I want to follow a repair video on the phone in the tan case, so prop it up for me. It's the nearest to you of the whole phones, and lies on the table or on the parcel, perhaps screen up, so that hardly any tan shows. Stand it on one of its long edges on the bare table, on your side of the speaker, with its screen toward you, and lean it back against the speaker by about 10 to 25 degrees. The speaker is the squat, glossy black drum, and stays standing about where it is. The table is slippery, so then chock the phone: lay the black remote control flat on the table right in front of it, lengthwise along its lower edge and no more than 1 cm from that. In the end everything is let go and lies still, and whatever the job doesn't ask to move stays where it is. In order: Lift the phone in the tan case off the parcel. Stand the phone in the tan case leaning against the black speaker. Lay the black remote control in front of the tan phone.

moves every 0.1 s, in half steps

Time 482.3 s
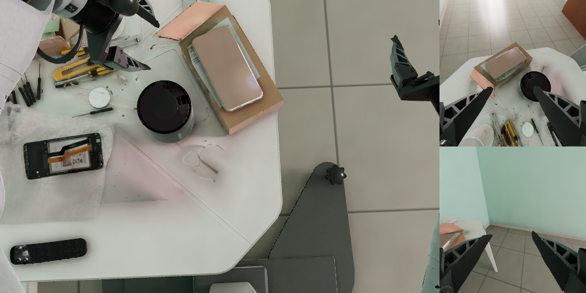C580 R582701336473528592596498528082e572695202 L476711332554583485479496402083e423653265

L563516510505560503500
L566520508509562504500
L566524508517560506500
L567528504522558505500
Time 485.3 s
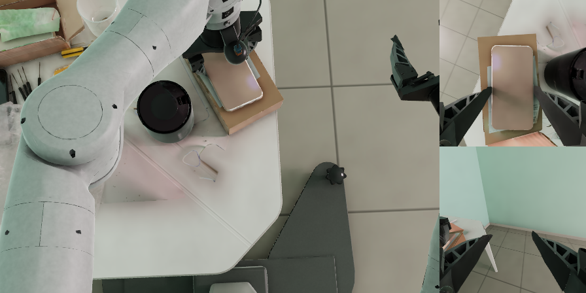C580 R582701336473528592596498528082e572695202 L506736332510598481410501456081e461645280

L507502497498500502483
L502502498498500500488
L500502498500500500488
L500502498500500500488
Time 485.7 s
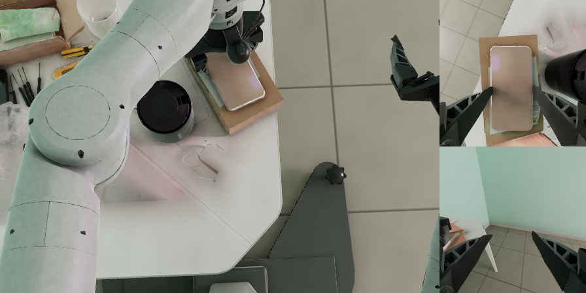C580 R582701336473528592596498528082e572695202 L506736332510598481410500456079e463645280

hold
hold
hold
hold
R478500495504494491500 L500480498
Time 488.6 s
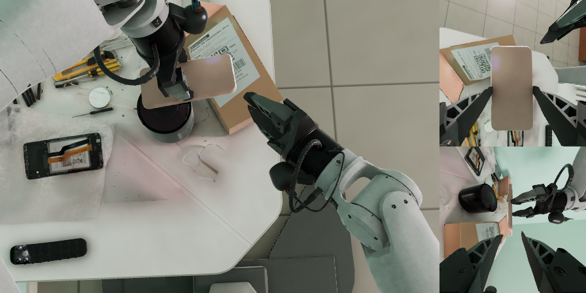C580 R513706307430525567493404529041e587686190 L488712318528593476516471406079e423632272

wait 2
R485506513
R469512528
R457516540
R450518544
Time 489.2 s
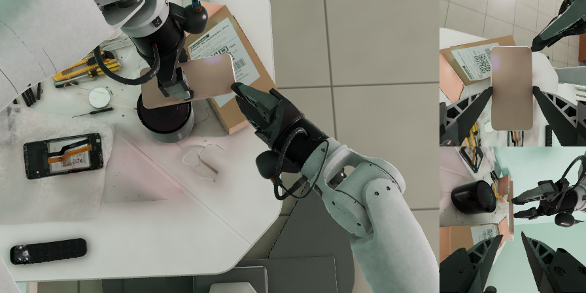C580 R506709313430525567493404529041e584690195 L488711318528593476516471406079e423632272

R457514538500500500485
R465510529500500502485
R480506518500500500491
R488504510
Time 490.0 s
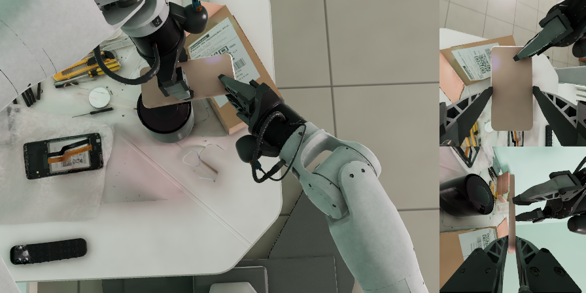C580 R500712319430525567493405529011e579693201 L488711318528593476516471406079e423632272

R498498500500500502490
R498498500500500500490
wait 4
L500500500500500500514
L500502500500500500504
hold
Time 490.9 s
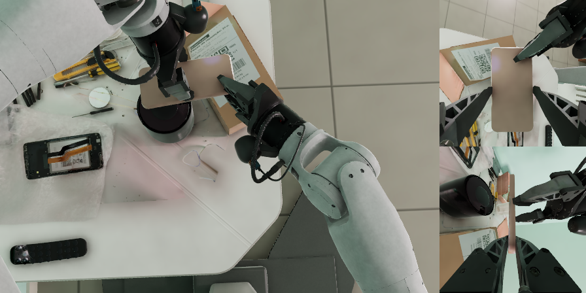C580 R500712318430526567493405529011e578693201 L488711318528593476516471406081e423632272

hold
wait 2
L496492501
L493484505
L488466510
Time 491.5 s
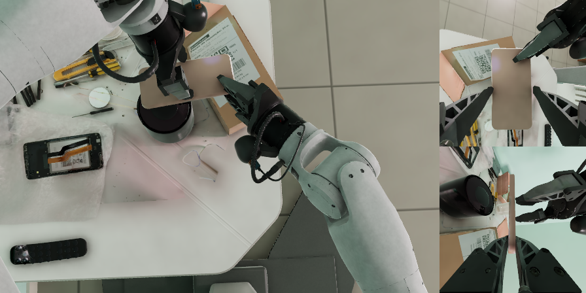C580 R500711318430525567493405529011e579693202 L488709318528593475516470406081e422631272

L485456513
R507498495492494500490 L460476487501498496500
R512496490484488499490 L436502456501498494500e431482450
R527490489473478494490 L417520431499496494500e413488428
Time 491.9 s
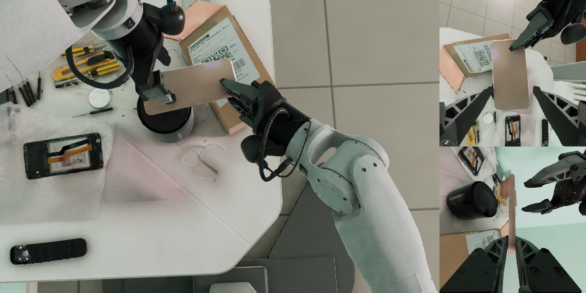C580 R501712316426533559490408539010e581693205 L479706313532592476515470406081e414628266

R532486482462470494490 L410522423501498494500
R540482484459468489490 L413524420503498495473
R537486481458468487490 L416530416503496495473
R536492483455470482490 L418534415503498495484
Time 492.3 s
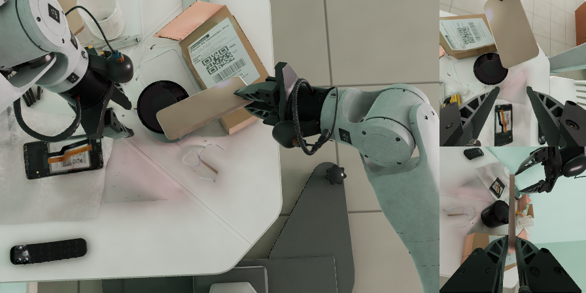C580 R508710310419553525472427562010e590690221 L463711298536591479514473405056e399628247

R533496480451470479490 L417538412505498497500
R523502476450472475490 L421540411506498499500
R517508477451476473490e521448611 L425540412508498500500
R504518474451484469490e526434608 L427544413508498502500
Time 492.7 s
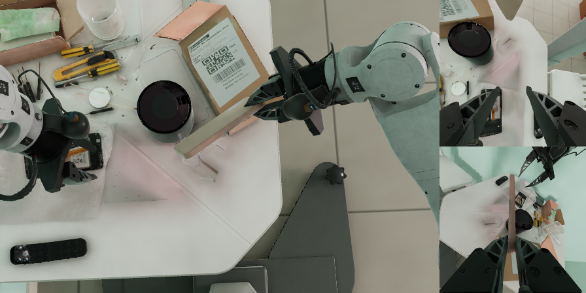C580 R512711303428569487449461576010e594682243 L447719281536592486513479403055e390628226

R502532472451490461490 L429546411508498502500
R480540469451500461490 L432548410510500502500
R469550473454512457490e474450582 L432550408512498503500
R449558473459526463490 L436552406511498504500
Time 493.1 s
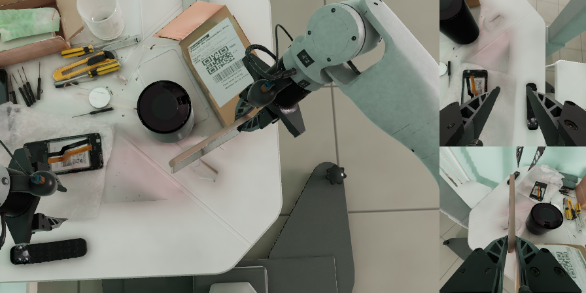C580 R506720297447577465449504586010e592672259 L433729265534594495513490401055e389626205

R440566477462536465490 L438556407511500504500
R437562480470538477490 L447552415511500504500
R440554485477540485490e472508508 L452546420509498506500e512466455
R460540487484528490490e488498508 L471530445505500503500e507470479
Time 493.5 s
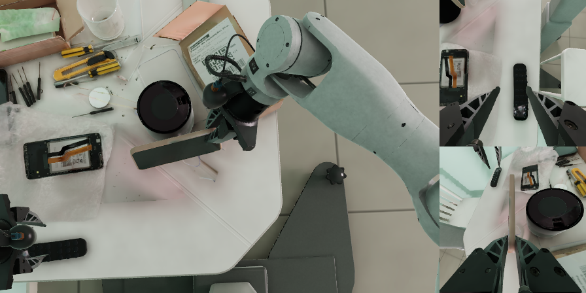C580 R494731294449578464477528593010e584674262 L423738251532595504512500401055e391621193

R480528489491514492490 L481522455502500502500
R490510498497508497490 L490510481
R497502497 L494504489
R500500498 L497500497
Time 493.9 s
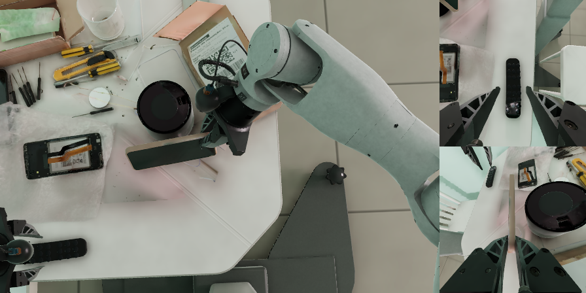C580 R492734293449578465482531593011e583674263 L422740247531595504512501401055e391620192

L497500497
L498502498
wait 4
R500512508 L503518497
R499524514 L506536493
R499528516 L506540493
R497528514 L503538497
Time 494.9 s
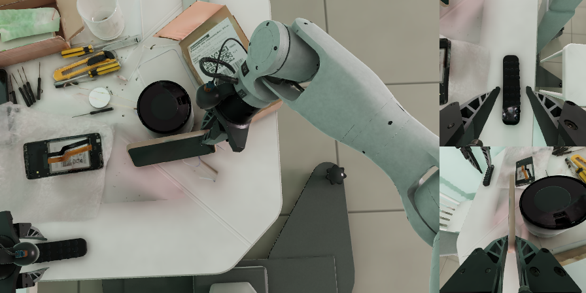C580 R492738296448578464482531593011e581675263 L422747246530595505513501401055e390621195

R498522510e495488515 L502528498
R499518504e499486514 L503518497
R503512503 L502510498498500500493
R503508503 L502506500498500500493
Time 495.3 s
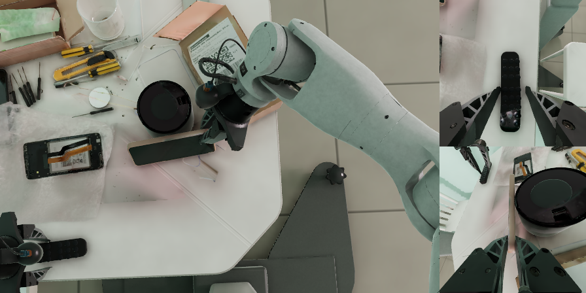C580 R492741297448578464482531593011e580673265 L422750246530595504512500401051e390623199

R500504502500500498516 L502502500500500500460
R500502502500500498516 L500502500500500500460
R500502500500498500513 L500500500500500500465
L500500500500500500466
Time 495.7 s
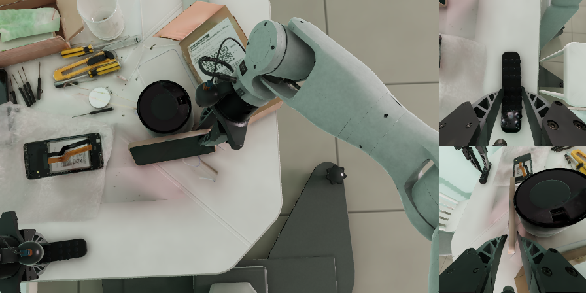C580 R491741297448578464482531593025e580673265 L422750246530595504512500401035e390623199

L500500500500500500466
L500500500500500500466
hold
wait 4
R507490506 L500476500
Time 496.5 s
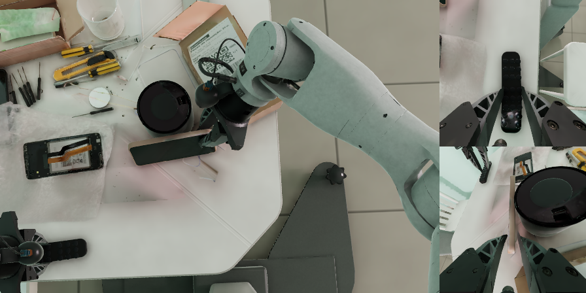C580 R492741297449578464482531593026e580673265 L422750246530595503512500401035e390623199

R512480511 L500452500
R526460520 L546448532506500501490
R533444526 L593456561509500504490
R529440529 L628462573512504501490
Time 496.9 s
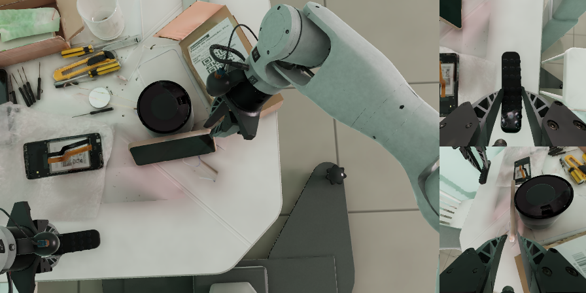C580 R497733300449578463482532593026e584669267 L433742252527596506513502401035e390623198

R519444525e524460520 L629470575512504501490
R509460516e519462518 L631484573510502500490
R507478514 L633490576511502498490
R502490502 L634502572511502496490
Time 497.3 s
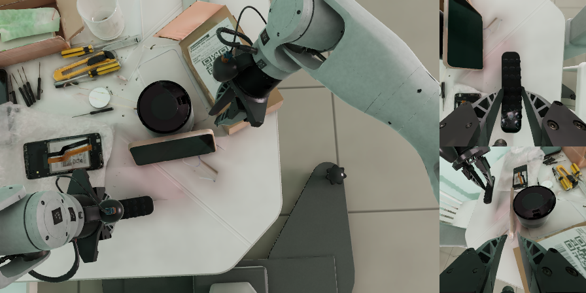C580 R499726303449578464482531593026e586664270 L457739267526596514515510402035e390631217

R500494500 L632510571511500496490
L616520560507498497490e539576605
Re509482508 L603524553507498497490e544578579
Re510480508 L576522529503498495490
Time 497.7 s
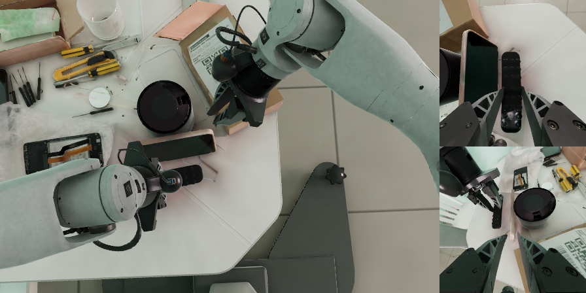C580 R499725303448578464482532593026e587662271 L478743280526594520518516403035e396643237

R506502501 L550514515
L520504511
L509498506
hold
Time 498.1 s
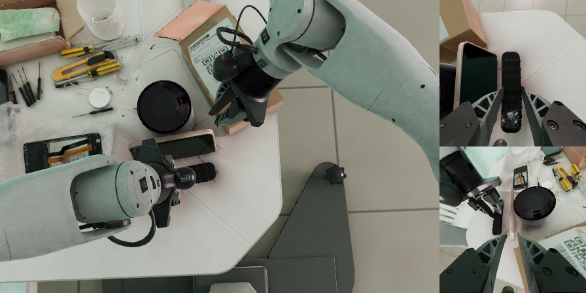C580 R499726303449578464482531593026e587661271 L482744281527594520518515403035e399647241

hold
hold
hold
hold
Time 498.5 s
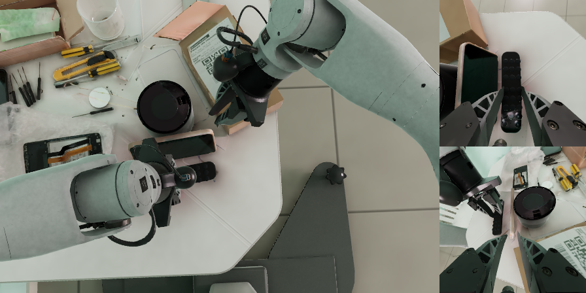C580 R499726303449578464482531593026e587661271 L483744281527594520518516403035e399647241

hold
L499508506
L498516510500502500490
L497520512
L497522512
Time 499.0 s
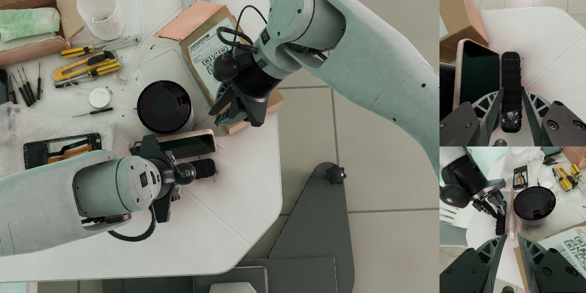C580 R499726303449578464482531593026e587661271 L482747284528594520517516403035e399648242

L497518512
L498514508
L500510502
L500506498
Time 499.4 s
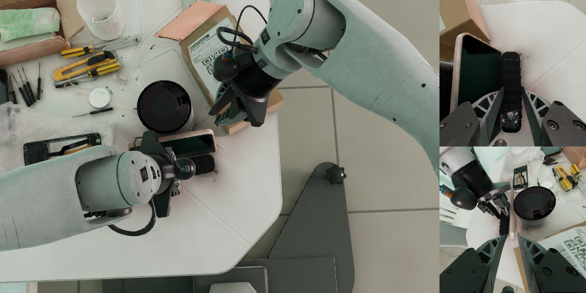C580 R499726303449578464482531593026e587661271 L482749285528594520517516403035e400649243

L500504498500502500514
L500502498500502500505
hold
hold
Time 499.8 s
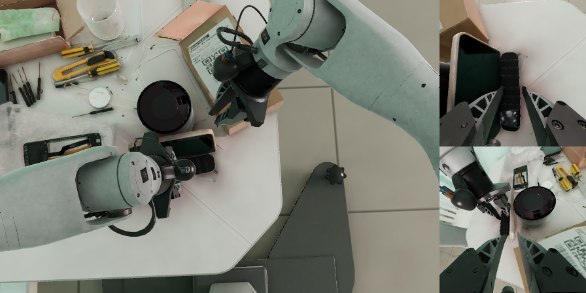C580 R499726303449578464482531593026e587661271 L482750285528594520517516403040e400649243

hold
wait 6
L500494502
L499486504
L498472508
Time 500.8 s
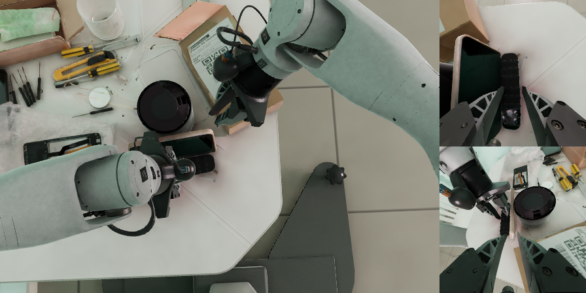C580 R499726303449578464482531593026e587661271 L482748285528594519516515402040e400647243

L497460512
L477446509
L459438501
L453440502
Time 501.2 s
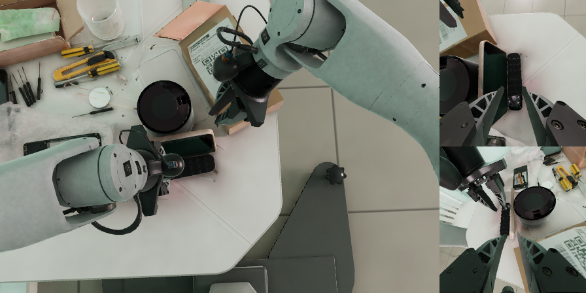C580 R499726303449578464482531593026e587661271 L477738285528594519516515402040e396641239

L459446501
L471464502
L481476502
L494488501
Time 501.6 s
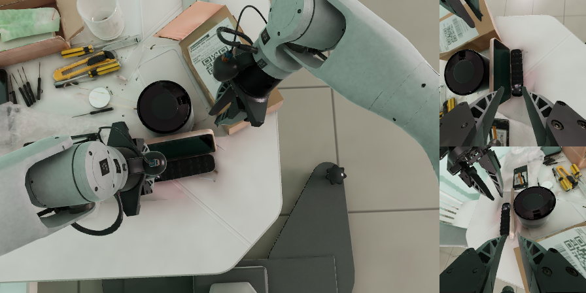C580 R499726303449578464482531593026e587661271 L472731285528594519516515403040e393636233

L498494502
hold
hold
hold
